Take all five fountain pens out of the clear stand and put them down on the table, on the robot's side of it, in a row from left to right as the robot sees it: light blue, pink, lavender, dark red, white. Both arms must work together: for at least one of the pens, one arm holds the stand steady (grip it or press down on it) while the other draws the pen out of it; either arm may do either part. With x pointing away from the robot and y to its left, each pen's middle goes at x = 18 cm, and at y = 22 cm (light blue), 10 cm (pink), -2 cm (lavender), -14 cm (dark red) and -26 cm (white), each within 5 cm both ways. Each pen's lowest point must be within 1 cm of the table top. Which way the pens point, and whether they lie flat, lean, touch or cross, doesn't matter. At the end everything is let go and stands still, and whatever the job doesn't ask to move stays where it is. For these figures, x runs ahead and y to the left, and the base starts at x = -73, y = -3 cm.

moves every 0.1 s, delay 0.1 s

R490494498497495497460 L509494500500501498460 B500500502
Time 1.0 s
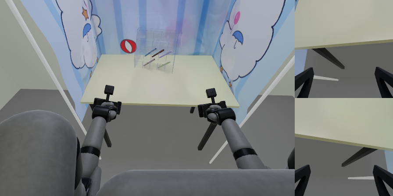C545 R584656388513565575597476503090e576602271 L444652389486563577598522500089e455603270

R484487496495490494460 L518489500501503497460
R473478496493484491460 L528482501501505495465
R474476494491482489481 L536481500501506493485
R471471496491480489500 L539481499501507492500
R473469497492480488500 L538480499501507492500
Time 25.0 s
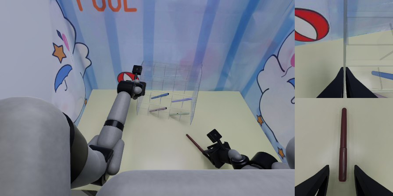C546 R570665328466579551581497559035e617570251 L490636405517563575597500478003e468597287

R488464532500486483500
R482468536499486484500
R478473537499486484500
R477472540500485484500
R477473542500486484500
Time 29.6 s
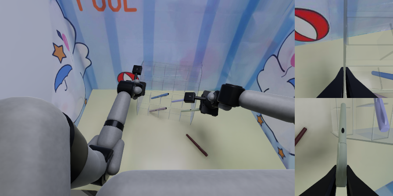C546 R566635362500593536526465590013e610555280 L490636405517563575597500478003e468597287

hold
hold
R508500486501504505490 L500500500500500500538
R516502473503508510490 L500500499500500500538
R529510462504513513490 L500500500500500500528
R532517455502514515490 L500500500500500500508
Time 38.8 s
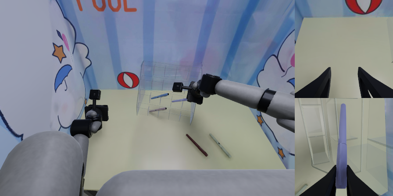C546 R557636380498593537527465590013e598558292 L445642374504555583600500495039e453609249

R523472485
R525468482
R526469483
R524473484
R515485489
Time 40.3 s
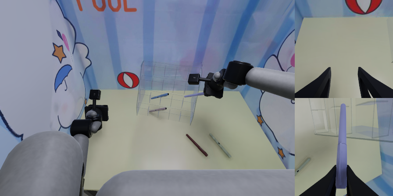C546 R569619373500593537528464589013e609547283 L445642374504555583600500495039e453609249

hold
R493506485500503506490
R486511472501505511490
R484521460501508514490
R487528454500510516490
R484532454501510517490
R483534457501509517490
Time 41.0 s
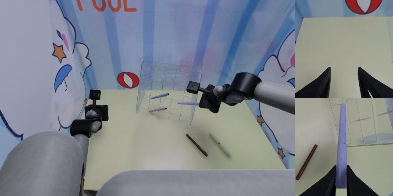C546 R558626355480589541547472584013e614554273 L445642374504555583600500495039e453609249

R482538460501509518490
R483539464502510517490
R484544468501510516490
R482546472501509516490e496527482
R483548478501509516490e492532483
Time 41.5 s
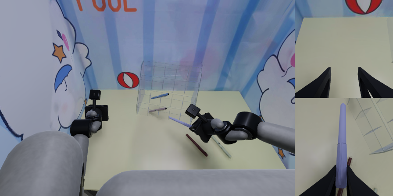C546 R547644339460578549565487575013e616565261 L445642374504555583600500495039e453609249

R484551479501509515490
R484547482501507512490
R488542485501506509490
R493531493501504506490
R496525498501502504490
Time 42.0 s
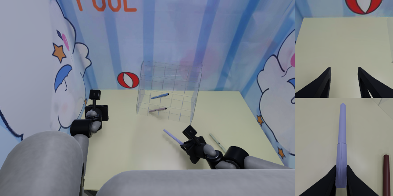C546 R541665331452569553574500567013e610580254 L445642374504555583600500495039e453609249

R498519499e489519489
R500517500e490516490
R499513497
R500510497
R499505498501500500525
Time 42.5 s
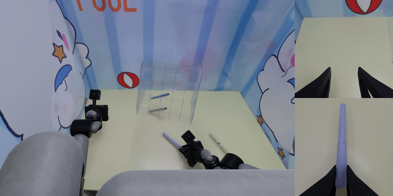C546 R540672331451568554575501567013e606586251 L445642374504555583600500495039e453609249

R500503499501500500525
R500503499500501500520
R501503498
R502503498
R502503498
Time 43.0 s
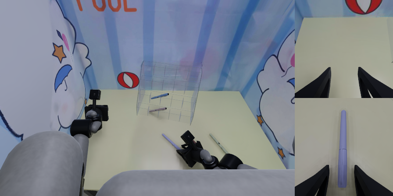C546 R539672331450568554574501567036e606586251 L445642374504555583600500495039e453609249

R502502499
hold
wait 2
R503484499500499498500
R504467497500498496500
R500456510499494491500
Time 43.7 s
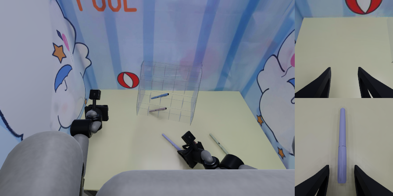C546 R541667330452569554575500567036e607584253 L445642374504555583600500495039e453609249

R496455524499492486500
R492455537500491484500
R486455541500491485500e490498534
R483457542500490486500e484499539
R481458542499490486500
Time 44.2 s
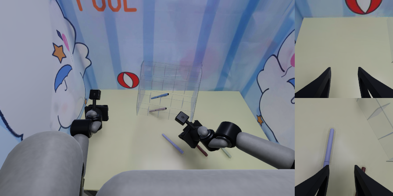C546 R539649345466582545562484577036e607576267 L445642374504555583600500495039e453609249

R482460546500490484500
R484464547499490484500
R483467548499490484500
R483467551500490483500
R481471551500490483500
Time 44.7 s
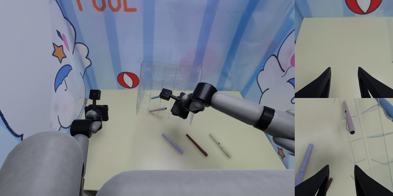C546 R532635367484591538541471586036e593567291 L445642374504555583600500495039e453609249

R481473551499490484500
R484478542499491486500
R484481534500493489500
R488490516500496495500
R493495504
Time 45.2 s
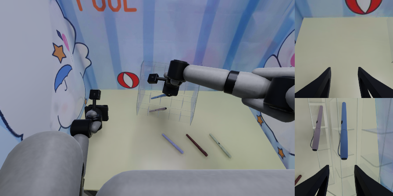C546 R527627386500593536525465590036e577554306 L445642374504555583600500495039e453609249

R499499499
R499500498
R499500498
R499500498
hold
hold
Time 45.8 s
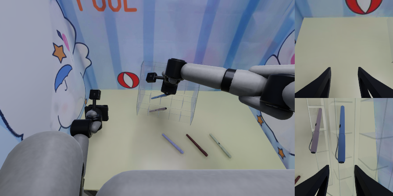C546 R526627386500593536524466591036e574554307 L445642374504555583600500495039e453609249

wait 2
R498508503
R496515507500499500500
R496521508
R497523507
R497519506
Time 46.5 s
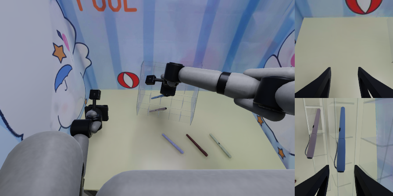C546 R526634388500593536522465591036e572556307 L445642374504555583600500495039e453609249

R498514506
R498509505
R499506504
R499502502501501500465
R500498501501501500465
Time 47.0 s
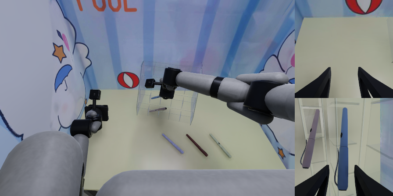C546 R525638390500594535522466591022e568559308 L445642374504555583600500495039e453609249

R500498501500501500479
R501500501500501500485
R501500501500500500485
R499499501500500501485
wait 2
R506493497
R511486493
R516481490
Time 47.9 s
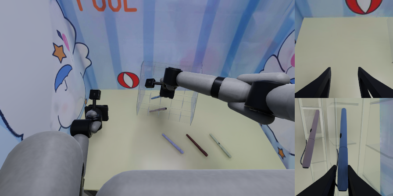C546 R526636389498593535523466591016e572557307 L445642374504555583600500495039e453609249

R520479491
R523473489
R525467487
R525467487
R524470489
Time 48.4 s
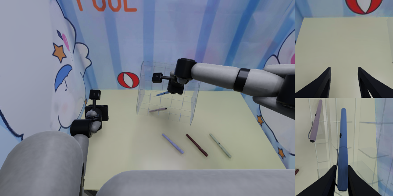C546 R535622383498593536522465591016e583550304 L445642374504555583600500495039e453609249

R515485492
R507495497
R502501498
R500502497
R499502497
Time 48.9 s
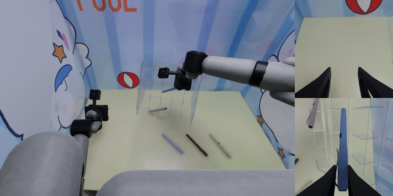C546 R539618382499593536523465591016e588546302 L445642374504555583600500495039e453609249

R499502497
R500501498
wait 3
R488505487500501505490
R476510474500502510490
R468516464500503514490
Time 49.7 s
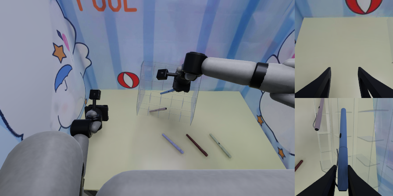C546 R532619376492593535525467591016e589550300 L445642374504555583600500495039e453609249

R470518463500505514490
R469520463500505515490
R467523462499504516490
R467527464499504516490
R467529467500504516490
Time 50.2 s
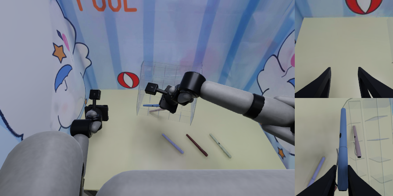C546 R515629356471589535538477590016e591570291 L445642374504555583600500495039e453609249

R465532472500504516490
R464533474500504516490
R464535479500504516490
R466539482501505515490
R469544484500505514490
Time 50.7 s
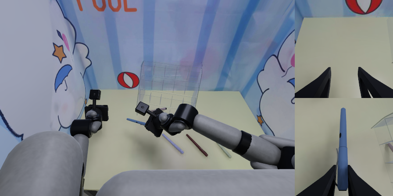C546 R497645343449577538548489587016e587589278 L445642374504555583600500495039e453609249

R468544483500504514490
R472541485500503512490
R475539487500503510490
R484531493500503507490
R490525496500502504490
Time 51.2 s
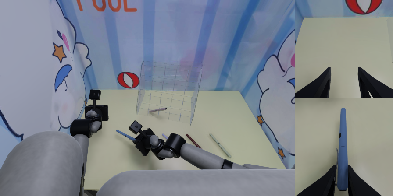C546 R483666335436566539553501585016e577600269 L445642374504555583600500495039e453609249

R497519502
R500516504
R500510503
R500507503
R501503504501500501521
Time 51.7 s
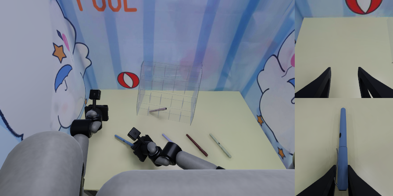C546 R482672335436566539553501585016e574602267 L445642374504555583600500495039e453609249

R502502504501501500521
R503502503501501500518
R503502503
R503502504
R503502504
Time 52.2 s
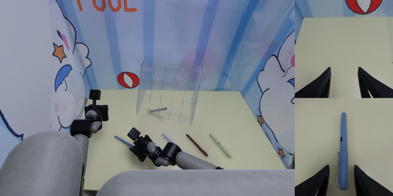C546 R482672335435565540553501585035e573603267 L445642374504555583600500495039e453609249

R502501502
hold
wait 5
R504484499500500498500
R507468498500499495500
R517459510501497489500
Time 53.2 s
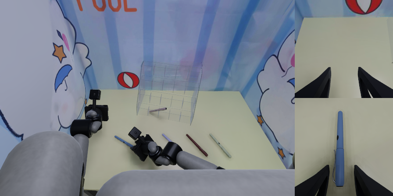C546 R483667335437567540554500584035e575600270 L445642374504555583600500495039e453609249

R526462522501496483500
R534467532502495480500
R534469536502495479500
R533474534500494479500
R532475534500494479500
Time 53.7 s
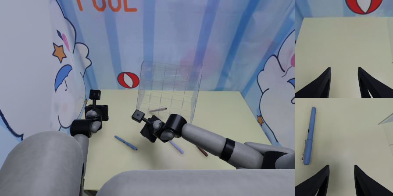C546 R499652350460584537544482588035e581588283 L445642374504555583600500495039e453609249

R533476537501494479500
R536480538501495478500
R535483538500495479500
R534483538500495480500
R529486532501496483500
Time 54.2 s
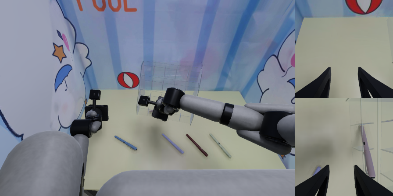C546 R517645368489593535527469591035e579571298 L445642374504555583600500495039e453609249

R524489526501497486500
R511495512500498493500
R503498502
R498499498
R499499498
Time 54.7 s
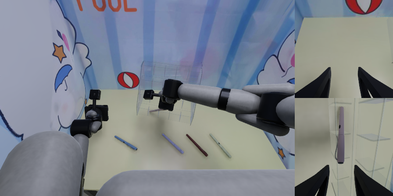C546 R523642375499593536522465591035e576563303 L445642374504555583600500495039e453609249

R499500498
R499500498
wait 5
R500508503
R500516506
R499522507
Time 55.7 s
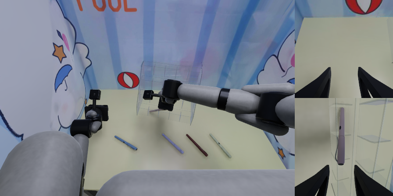C546 R523644376500593536520464591035e574564304 L445642374504555583600500495039e453609249

R498525505
R497520505
R497515506
R497510505
R498508503
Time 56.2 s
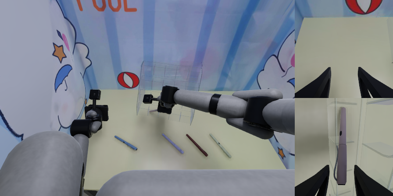C546 R523653378500593536520465592035e570567304 L445642374504555583600500495039e453609249

R499503501500501501465
R499500500500501501465
R500499500500501500479
R502500500500501500485
R501500500500501501485
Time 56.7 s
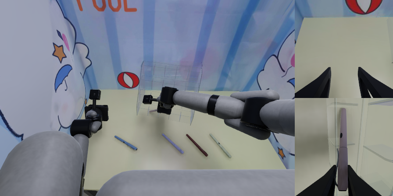C546 R522654379500593536520465591016e570567304 L445642374504555583600500495039e453609249

R501500500500501500485
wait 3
R507494497
R512487493
R516482490
R520478492
R523472491
R525467489
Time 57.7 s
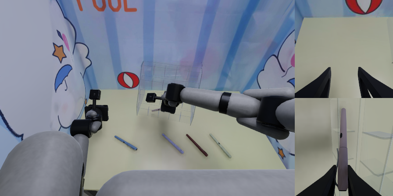C546 R528645373498594535521467592016e579563302 L445642374504555583600500495039e453609249

R526467490
R524470490
R515484494
R507495498
R501501498
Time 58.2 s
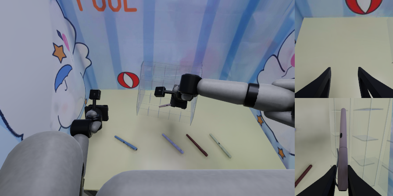C546 R535633370499593536522465591016e589556299 L445642374504555583600500495039e453609249

R501502498
R501502499
R501501499
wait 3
R492505484500503508490
R485510468500506515490
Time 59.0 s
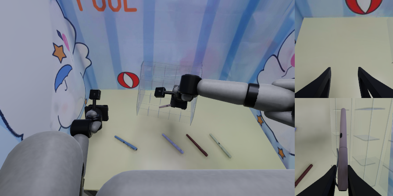C546 R534633369497593537523465591016e591559296 L445642374504555583600500495039e453609249

R480521452499508521490
R481529448498510522490
R480533450498511523490
R476534453498510524490
R477540460498510524490
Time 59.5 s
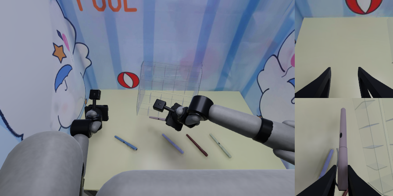C546 R522644347467586540549479585016e598578279 L445642374504555583600500495039e453609249

R477544465499510523490
R480546472499509520490
R484548476498508518490
R492538488500506511490e485526471
R492528493500503507490e485520479
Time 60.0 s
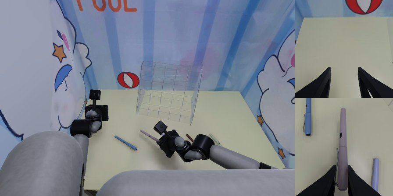C546 R513665334448573545564498577016e596592262 L445642374504555584600500495039e453609249

R493521496500501504490
R496518499
R499510502
R498505501
R498502501500500502521
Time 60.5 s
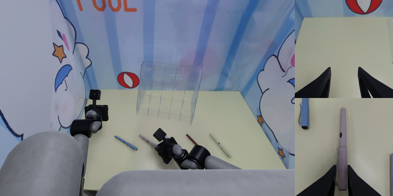C546 R511672333446571545565500576017e591597258 L445642374504555583600500495039e453609249

R499502501500500502521
R500501501500500501518
hold
hold
hold
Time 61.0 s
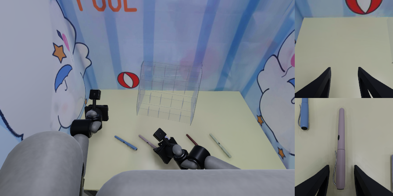C546 R511672333445570545565501576035e591597258 L445642374504555583600500495039e453609249

hold
hold
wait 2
R502486498
R505471496
R514457492
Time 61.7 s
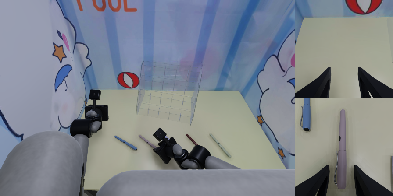C546 R511667332444569545564502576035e594595257 L445642374504555583600500495039e453609249

R524454489
R529461489
R529467492e528473492
R519483495e516485494
R507496496
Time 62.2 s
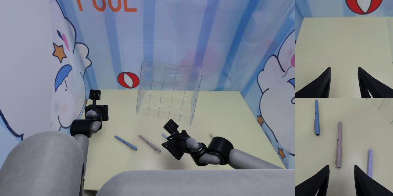C546 R521648330444569547564500576035e606586255 L445642374504555584600500495039e453609249

R501504494
R501502496
R501502497
R501502497
R500501498
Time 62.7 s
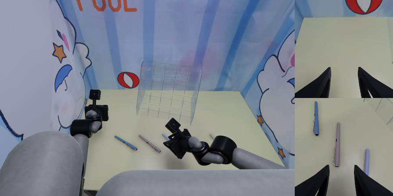C546 R521648329444569546565501576035e607585254 L445642374504555584600500495039e453609249

hold
hold
hold
hold
hold
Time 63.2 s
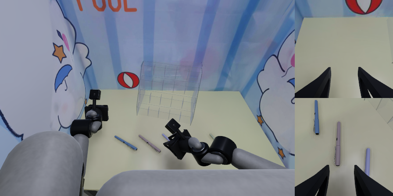C546 R521649329445570546565501576035e607585254 L445642374504555584600500495039e453609249

hold
hold
hold
hold
hold
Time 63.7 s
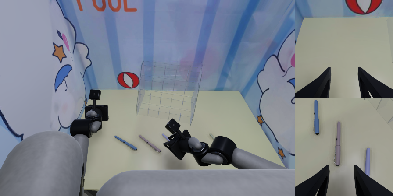C546 R521649329445570546565501576035e607585254 L445642374504555584600500495039e453609249

hold
hold
hold
hold
